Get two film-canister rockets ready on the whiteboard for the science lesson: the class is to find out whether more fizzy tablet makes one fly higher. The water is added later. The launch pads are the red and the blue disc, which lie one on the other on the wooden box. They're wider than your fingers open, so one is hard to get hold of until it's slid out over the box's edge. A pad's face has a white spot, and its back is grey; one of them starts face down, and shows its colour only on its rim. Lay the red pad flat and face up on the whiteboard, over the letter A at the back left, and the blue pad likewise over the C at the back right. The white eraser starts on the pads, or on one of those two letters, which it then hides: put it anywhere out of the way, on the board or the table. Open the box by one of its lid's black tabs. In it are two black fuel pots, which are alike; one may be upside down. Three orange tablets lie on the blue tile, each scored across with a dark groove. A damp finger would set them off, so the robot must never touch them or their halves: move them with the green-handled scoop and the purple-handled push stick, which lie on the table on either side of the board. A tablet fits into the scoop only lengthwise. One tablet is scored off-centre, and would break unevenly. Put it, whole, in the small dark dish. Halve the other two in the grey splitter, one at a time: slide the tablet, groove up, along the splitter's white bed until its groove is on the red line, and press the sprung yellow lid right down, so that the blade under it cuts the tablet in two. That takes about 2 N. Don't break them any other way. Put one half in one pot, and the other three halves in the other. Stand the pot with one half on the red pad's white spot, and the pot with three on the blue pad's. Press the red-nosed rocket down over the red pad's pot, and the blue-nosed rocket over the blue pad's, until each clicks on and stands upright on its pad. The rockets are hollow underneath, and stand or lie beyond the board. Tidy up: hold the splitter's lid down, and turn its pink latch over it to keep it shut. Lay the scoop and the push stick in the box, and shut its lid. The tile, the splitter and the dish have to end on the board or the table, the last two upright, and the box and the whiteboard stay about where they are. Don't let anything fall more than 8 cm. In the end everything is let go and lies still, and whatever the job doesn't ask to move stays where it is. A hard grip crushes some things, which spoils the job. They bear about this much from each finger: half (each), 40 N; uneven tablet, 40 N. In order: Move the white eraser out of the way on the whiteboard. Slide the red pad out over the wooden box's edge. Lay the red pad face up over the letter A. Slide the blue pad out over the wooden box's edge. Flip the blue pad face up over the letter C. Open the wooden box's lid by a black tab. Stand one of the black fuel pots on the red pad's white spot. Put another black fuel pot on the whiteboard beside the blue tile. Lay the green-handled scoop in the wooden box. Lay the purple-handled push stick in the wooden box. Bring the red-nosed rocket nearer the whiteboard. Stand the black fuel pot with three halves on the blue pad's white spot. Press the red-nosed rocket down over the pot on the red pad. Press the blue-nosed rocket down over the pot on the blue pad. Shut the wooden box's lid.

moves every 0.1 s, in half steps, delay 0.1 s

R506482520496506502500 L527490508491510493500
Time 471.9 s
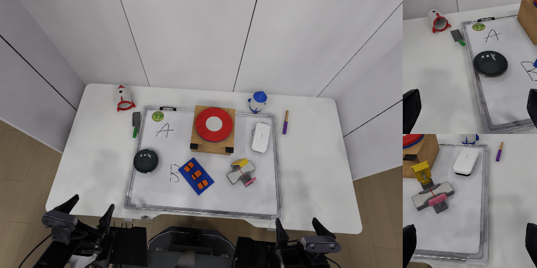C566 R570668259498554584600502502101 L425664272519551584597504476100

R511462537494510505500 L554480515481522486500
R515444573489516507500 L589468532468532475500
R519432601487520507500 L611456548459538466500
R515442625484520505500 L620454568454538460500
R512456637482520504500 L618454584454532456500
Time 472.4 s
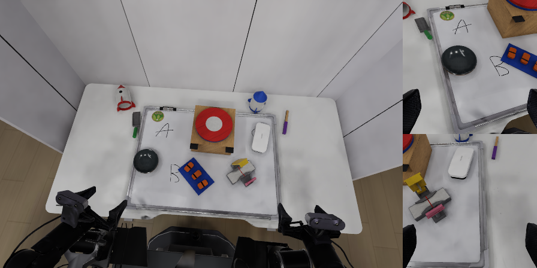C566 R571662271501564577600506493101 L438661277539564566591485462100

R505478644484516503485 L613464596456526454460
R501494644486514501485 L608472605458522454460
R497512643486512501492 L596486614460514453460
R494524641486512501500 L589496621462508455468
R490540635488510499500 L581510623462502457481
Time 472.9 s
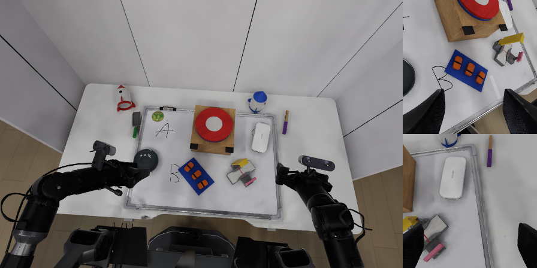C566 R572662299508576565598506481086 L459657296568566534573445460047

R488550632490508499500 L575522624464498459494
R485564624490506499500 L567538623467494463500
R482568618490506501500 L563548619469492465500
R480580610490504501500 L556562615471490466500
R479588602492504499500 L550570612471488468500
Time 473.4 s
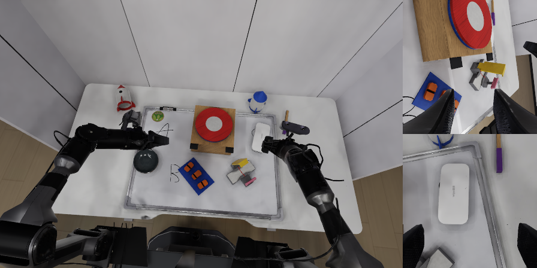C566 R569678323511584553597503474086 L472667322582554519557419483035

R480592590492504499500 L543582605473484472500
R479592580492502499500 L541588597474482474500
R483574560494500499500 L547580580478486482500
R486558543496500498500 L554568565485488485500
R493528529 L558538541491494491500
